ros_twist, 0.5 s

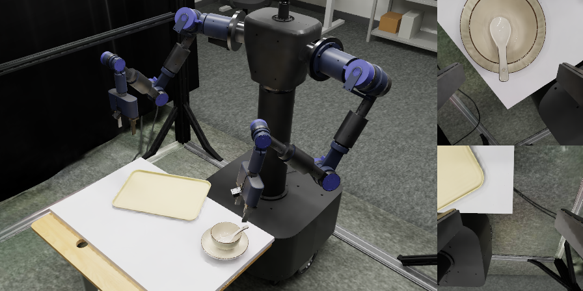R 423 -474 199, 2 1 -100, 0 -100 -1, 90. L 471 236 162, 17 -13 -98, -59 -81 1, 90. Camera 1499 1040 1343, -62 -55 -56, -67 75 0

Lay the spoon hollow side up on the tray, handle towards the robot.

right_twist: {linear: {x: 0.000, y: 0.000, z: 0.000}, angular: {x: 0.00, y: 0.00, z: 0.00}}
right_gripper: {position: 0.090}
left_twist: {linear: {x: -0.005, y: 0.004, z: -0.010}, angular: {x: 0.03, y: 0.04, z: 0.02}}
left_gripper: {position: 0.069}
